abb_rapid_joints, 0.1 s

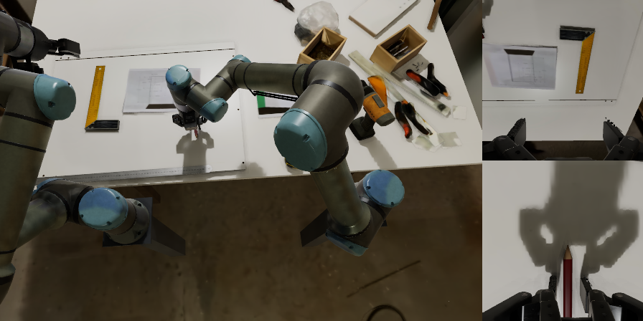R joints 137 -57 94 -127 -91 41, 340 162 32, 0 0 -100, -12 99 0, 29. L joints 72 -127 113 -104 -82 -14, 372 460 428, 48 -1 -88, 2 100 0, 88. Camera -225 23 1115, 36 -2 -93, -7 -100 0
T_ROB_R: MoveAbsJ [137.2,-56.8,93.6,-126.9,-90.8,41.2], vmax, fine, tool0;
T_ROB_R: g_MoveTo 29.3;
T_ROB_L: MoveAbsJ [72.2,-127.1,112.7,-103.9,-82.3,-14.3], vmax, fine, tool0;
T_ROB_L: g_MoveTo 87.6;

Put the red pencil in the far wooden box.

T_ROB_R: g_MoveTo 0.0;
